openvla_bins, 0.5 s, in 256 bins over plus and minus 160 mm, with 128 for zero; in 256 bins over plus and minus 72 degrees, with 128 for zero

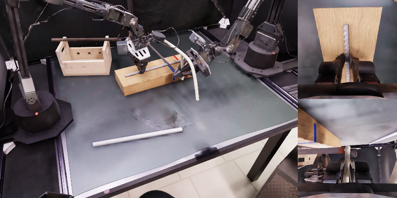R 103 -94 841, -89 46 7, 26 61 -75, 1. L -32 -120 912, 14 69 71, -38 -63 68, 9. Camera 596, -1 -73 -68

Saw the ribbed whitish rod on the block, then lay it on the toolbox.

113 104 151 126 130 130 0 128 128 128 128 128 128 0
